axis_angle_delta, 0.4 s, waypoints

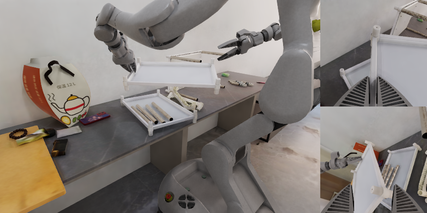R 346 -197 363, 51 79 -35, 29 -54 -79, 82. L 592 238 286, 45 -61 -65, -74 -67 12, 14. Camera -281 782 503, 70 -59 -39, -65 -76 0

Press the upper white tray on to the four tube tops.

right position: 0.0 1.1 -1.0; rotation: 0.75 0.40 0.53 16.7; gripper: 7.0
left position: 0.2 -5.9 4.5; rotation: -0.15 -0.33 -0.93 16.0; gripper: 0.0
